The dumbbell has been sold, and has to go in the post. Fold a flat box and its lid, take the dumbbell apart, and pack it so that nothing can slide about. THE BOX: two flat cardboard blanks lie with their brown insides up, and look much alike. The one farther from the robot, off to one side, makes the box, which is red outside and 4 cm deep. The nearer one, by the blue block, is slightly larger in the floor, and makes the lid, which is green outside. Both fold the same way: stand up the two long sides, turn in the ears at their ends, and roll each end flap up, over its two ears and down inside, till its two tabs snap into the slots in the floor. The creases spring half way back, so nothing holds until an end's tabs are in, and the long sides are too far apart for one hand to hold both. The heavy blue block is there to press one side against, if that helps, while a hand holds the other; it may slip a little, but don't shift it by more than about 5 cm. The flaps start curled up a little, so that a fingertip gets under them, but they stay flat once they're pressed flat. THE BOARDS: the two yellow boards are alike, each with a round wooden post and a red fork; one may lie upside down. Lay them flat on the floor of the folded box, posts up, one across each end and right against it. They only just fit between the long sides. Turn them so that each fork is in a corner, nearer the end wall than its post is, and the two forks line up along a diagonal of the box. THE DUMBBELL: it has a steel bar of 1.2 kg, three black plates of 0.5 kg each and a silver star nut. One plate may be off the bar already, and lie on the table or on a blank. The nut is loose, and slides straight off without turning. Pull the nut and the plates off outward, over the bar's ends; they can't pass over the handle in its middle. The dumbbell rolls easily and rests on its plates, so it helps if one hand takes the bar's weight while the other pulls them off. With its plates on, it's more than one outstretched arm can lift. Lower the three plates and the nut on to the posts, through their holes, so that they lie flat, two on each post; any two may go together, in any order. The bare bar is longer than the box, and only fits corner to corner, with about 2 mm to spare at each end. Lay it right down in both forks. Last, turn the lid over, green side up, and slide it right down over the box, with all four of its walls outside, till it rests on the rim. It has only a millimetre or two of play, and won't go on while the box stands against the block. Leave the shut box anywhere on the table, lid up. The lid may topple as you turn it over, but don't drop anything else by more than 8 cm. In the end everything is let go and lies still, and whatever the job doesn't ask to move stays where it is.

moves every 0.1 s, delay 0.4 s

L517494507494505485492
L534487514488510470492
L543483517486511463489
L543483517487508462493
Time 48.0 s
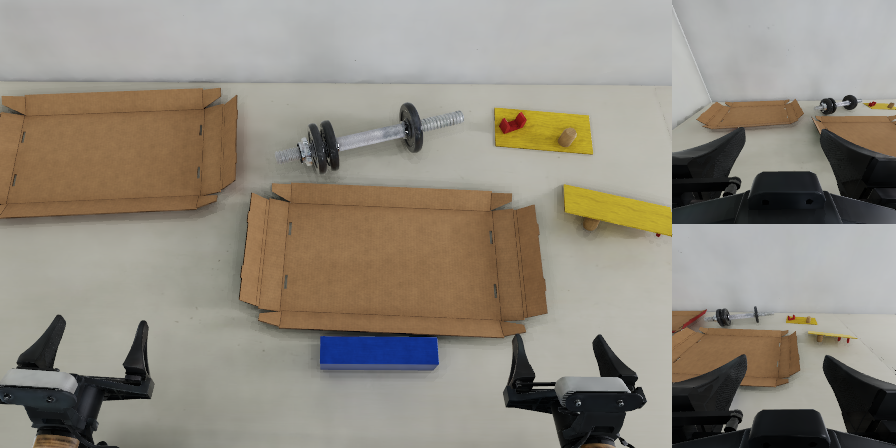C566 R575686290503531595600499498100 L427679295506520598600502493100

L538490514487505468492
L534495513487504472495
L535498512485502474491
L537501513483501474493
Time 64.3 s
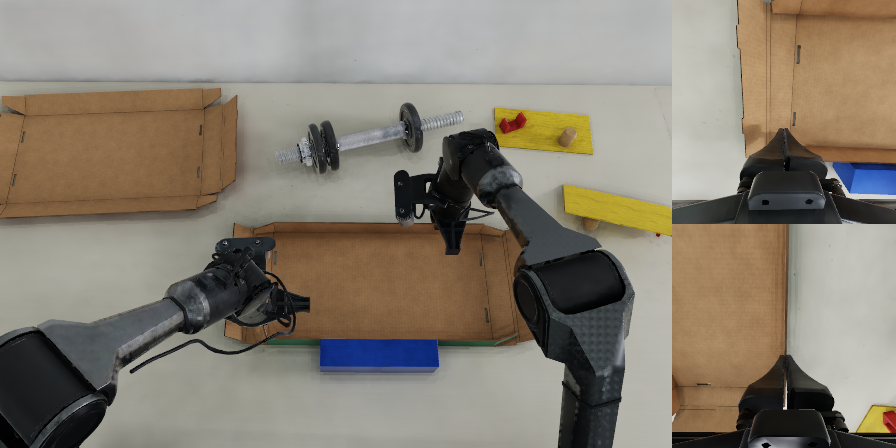C566 R547722348501600500501500600003 L471718312498599512600502500000

L502492571503503498500
L501492571503503498500
L501505551503502498500
L500518531503502498500
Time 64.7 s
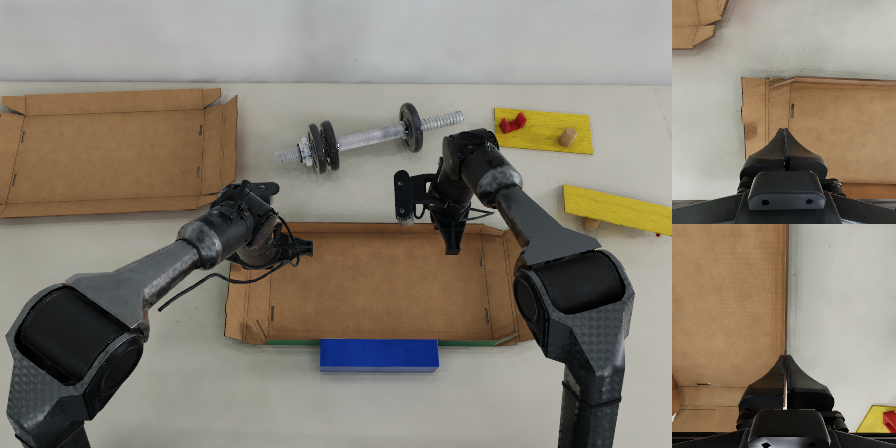C566 R547722348501600500501500600003 L472718333498599512600502500000

L501516505503502498500
L504507491504502498500
L510497486505502497500
L517493485505502497500
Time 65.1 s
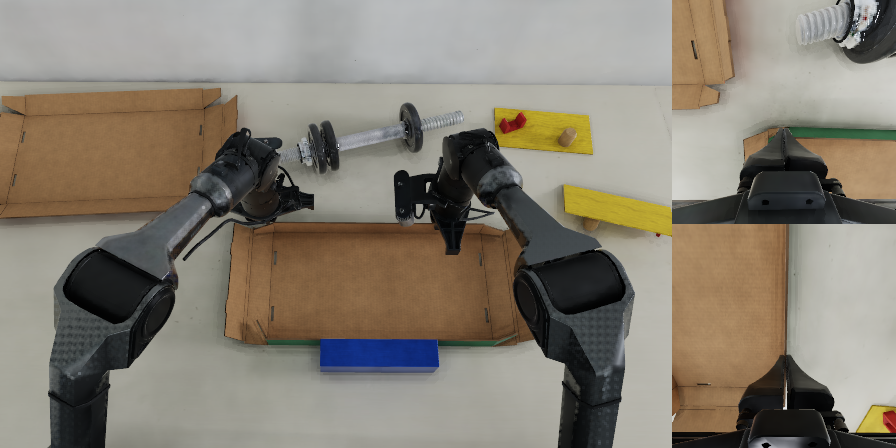C566 R547722348501600500501500600003 L472720351498599511600502500000

L510473493506501496500
L500455500507501495500
L485457495508501486514
L475468486507501476508
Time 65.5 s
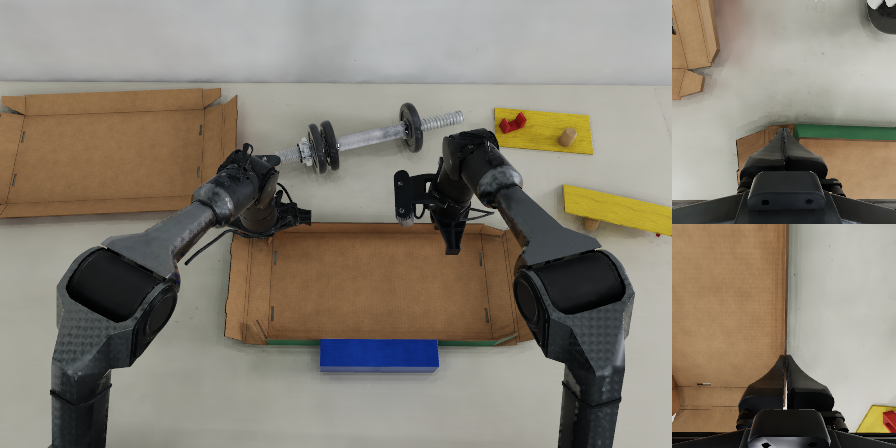C566 R547722348501600500501500600003 L472726346498600509600502499000

L469484481507500471507
L470491483509500468500
L473492486511500470507
L474492489512500472506
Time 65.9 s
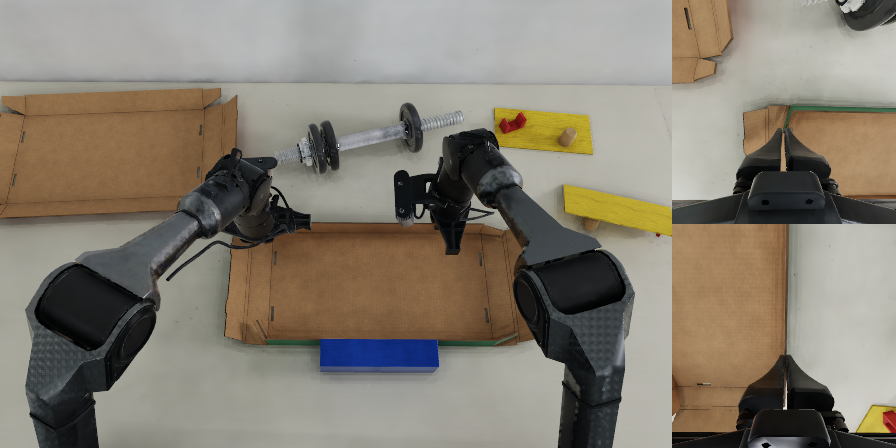C566 R547722348501600500501500600003 L470717340505599511600495499007

L474498491512499474507
L473505490512499476505
L488514496510500484500
L504521501508501491500
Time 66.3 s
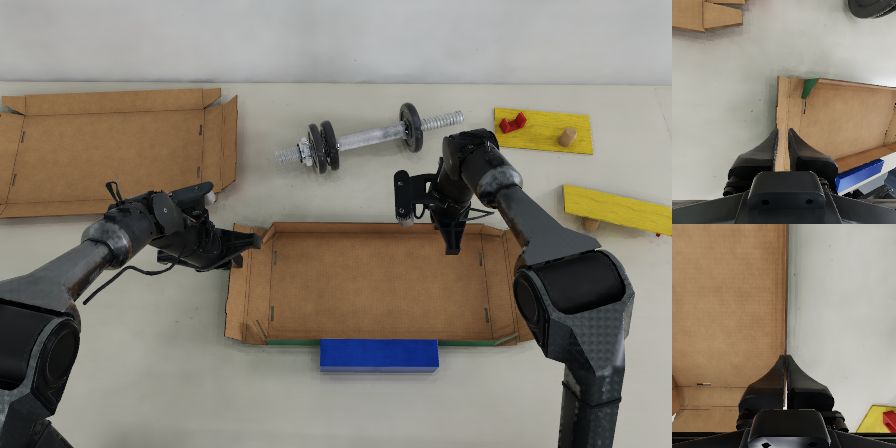C566 R547722348501600500501500600003 L460718329538592510592461502014

L521514506506501495500
L528505507505500496500
L529496508505500493513
L528491507504500491513
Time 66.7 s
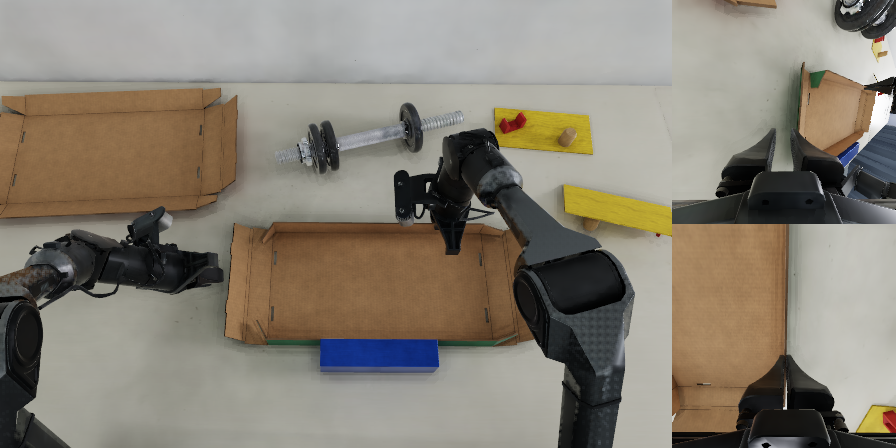C566 R547722348501600500501500600003 L454721325559578517580439502020

L527489505504500491513
L529487504503501492507
L530489502503502495505
L529491502503502497500
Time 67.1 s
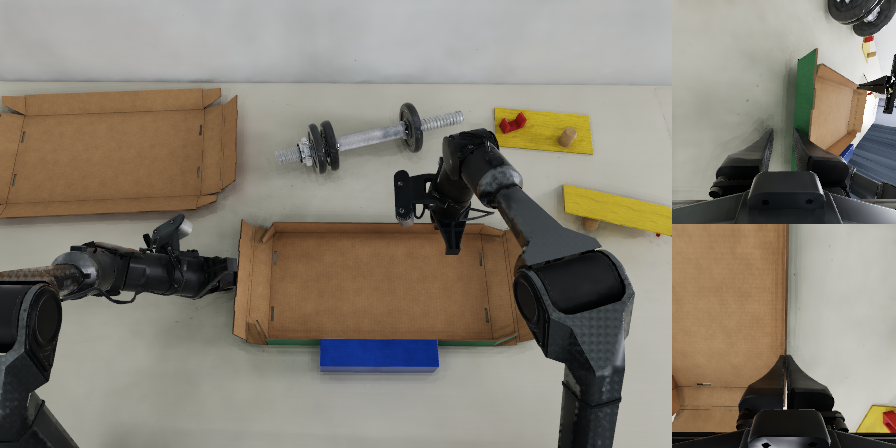C566 R547722348501600500501500600003 L462724325565573519575433501029

L529493503503502499500
L528494504503501500500
L520497505503502509500
L510500506502502517500
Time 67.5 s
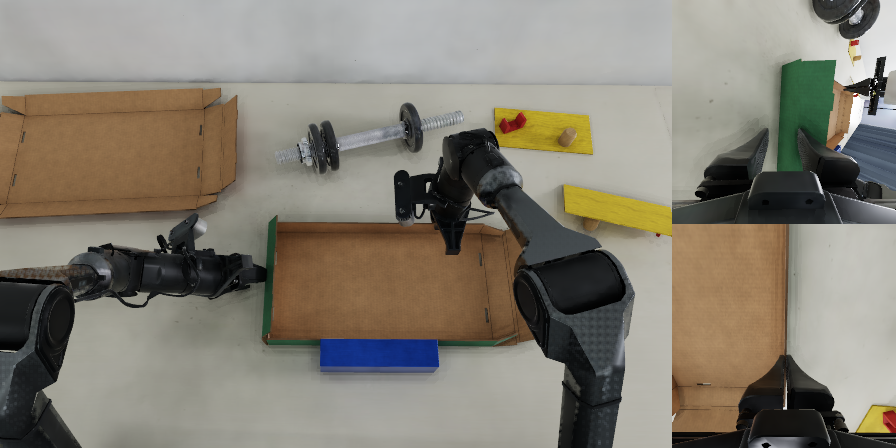C566 R547722348501600500501500600003 L471722325570569520570428502039

L503500508502502523493
R498500500 L502500507502503525493
R498500499 L502499507502503524494
R498500500 L502498507501503523500
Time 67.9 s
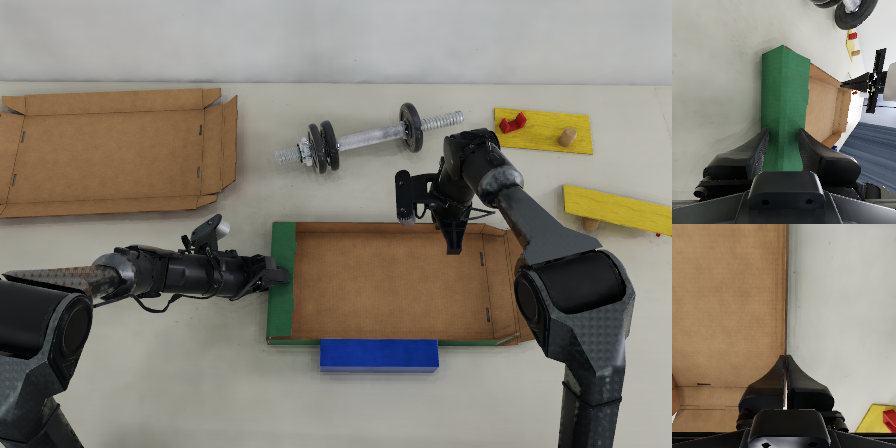C566 R548722348501600500501500600003 L478722324568571518572430502040

L502498507501502522500
L501497507501502522500
L501498507500502521500
L500499507500502520500
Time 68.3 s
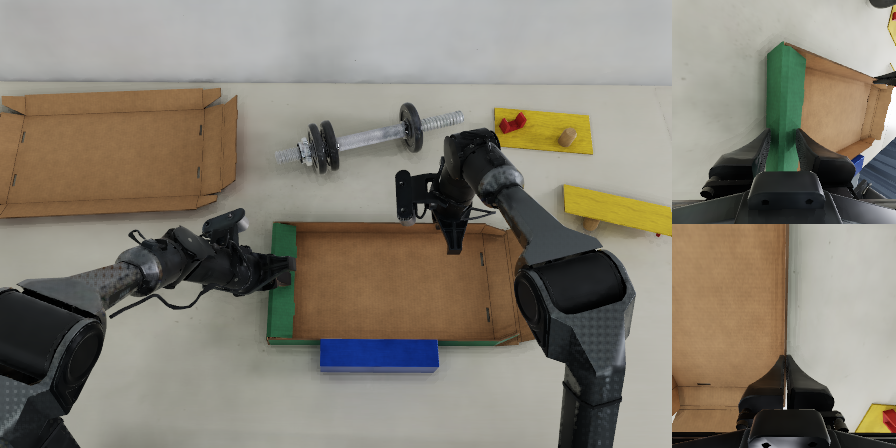C566 R548721348501600500501499600003 L478723324548587515587451501033

L500501507499502517500
L499502507499502515500
L499503506498502513494
L499503507498502512494
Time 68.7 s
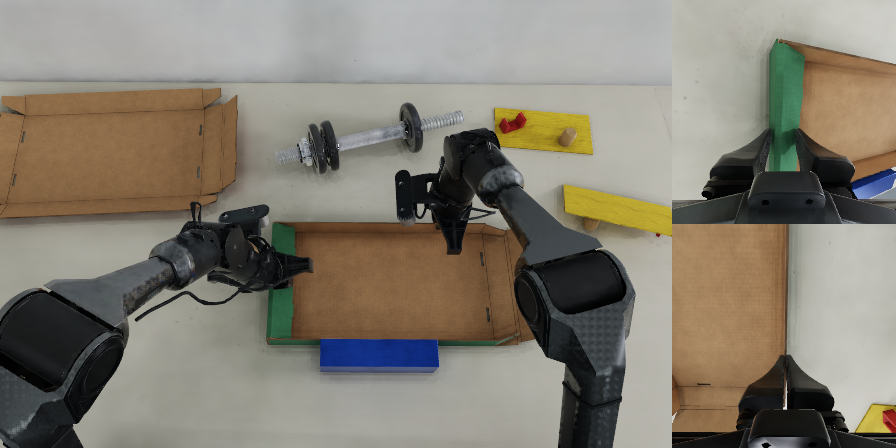C566 R548721348501600501501499600003 L479724324526596511597474500033

L498504507499501509484
L497504506499501507487
L500502506500502503493
L503500507
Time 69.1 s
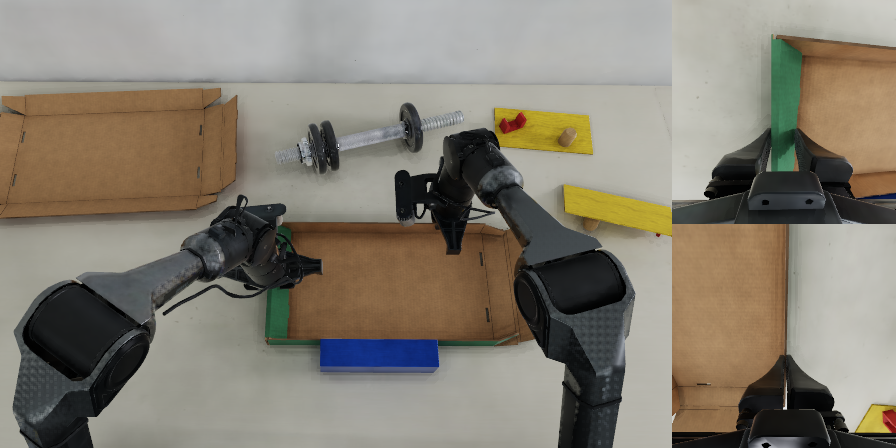C566 R547721348501600501501499600003 L478725324509599506600491500029

L504500507503502499484
L504500507503502499484
L505499507503501498493
L506499506503501498493
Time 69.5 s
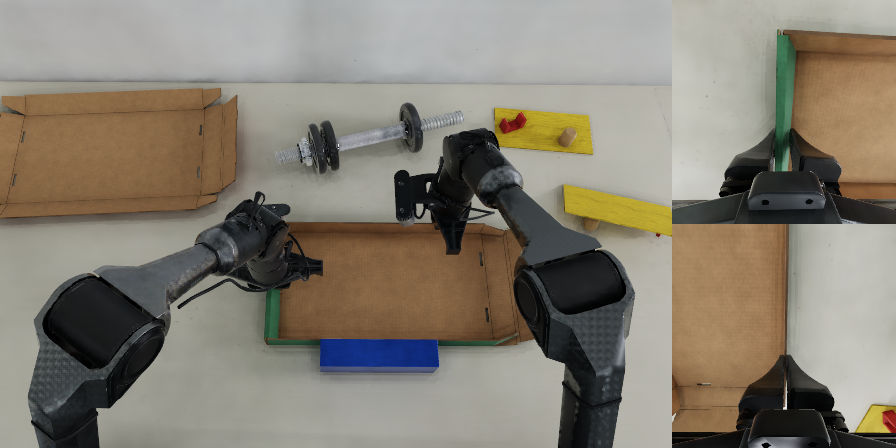C566 R547721348501600501501499600003 L476727324500600502600500500017

L506500506503501498493
L506499506503501498493
L505499506503501498493
L505499506502501498493
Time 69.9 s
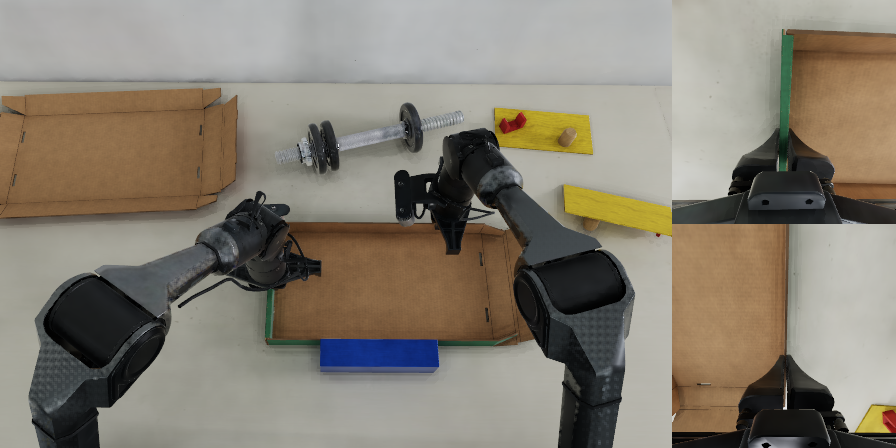C566 R547721348501600501501499600003 L475727324499600502600501499008

L505499506502501498493
L505499505
L505499505
L505500505
L505499505
L505499505
L505499505
L505499505
L505500505
L505499505
R500500500500500500518 L505499505
R500500500500500500518 L505499505
R500500500500500500513 L504499505
R504500505 L501500502
R505500506
R505500505
R504500505
R510484506502509500500
